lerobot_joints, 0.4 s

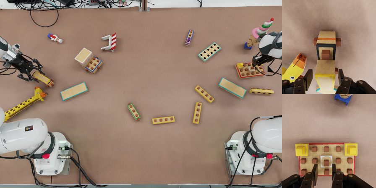R joints -7 8 -11 -142 7 152 -30, 458 -666 79, 2 1 -100, 14 -99 -1, 31. L joints 13 17 12 -130 -21 119 -20, 392 652 59, -26 -43 -87, 87 -49 -2, 55. Camera -89 23 1038, 35 1 -94, 0 -100 -1
{"right_j1.pos": -6.6, "right_j2.pos": 8.0, "right_j3.pos": -10.7, "right_j4.pos": -142.5, "right_j5.pos": 6.7, "right_j6.pos": 151.8, "right_j7.pos": -30.0, "right_grip.pos": 35, "left_j1.pos": 13.3, "left_j2.pos": 17.4, "left_j3.pos": 12.3, "left_j4.pos": -129.8, "left_j5.pos": -21.3, "left_j6.pos": 119.2, "left_j7.pos": -19.7, "left_grip.pos": 62}

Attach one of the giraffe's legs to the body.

{"right_j1.pos": -6.6, "right_j2.pos": 8.0, "right_j3.pos": -10.7, "right_j4.pos": -142.5, "right_j5.pos": 6.7, "right_j6.pos": 151.8, "right_j7.pos": -30.0, "right_grip.pos": 34, "left_j1.pos": 13.8, "left_j2.pos": 17.6, "left_j3.pos": 12.3, "left_j4.pos": -129.1, "left_j5.pos": -21.7, "left_j6.pos": 118.7, "left_j7.pos": -18.9, "left_grip.pos": 51}
